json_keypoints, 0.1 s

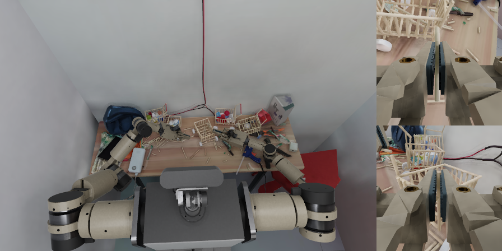R 504 -157 134, 52 82 -24, 85 -52 7, 4. L 476 5 133, 7 -75 -66, -93 -30 24, 4. Camera -147 7 1267, 52 -1 -85, -4 -100 -2
{"right": {"points": [441.4, -255.3, 162.7, 494.1, -151.1, 132.8, 514.1, -163.3, 134.4]}, "left": {"points": [467.0, 95.4, 211.6, 464.8, 1.8, 135.6, 486.6, 8.8, 130.0]}}

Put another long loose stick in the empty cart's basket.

{"right": {"points": [441.4, -255.3, 162.8, 494.9, -151.5, 133.0, 513.4, -162.9, 134.5]}, "left": {"points": [470.7, 81.3, 221.0, 474.2, -12.9, 146.1, 492.0, -5.6, 140.4]}}
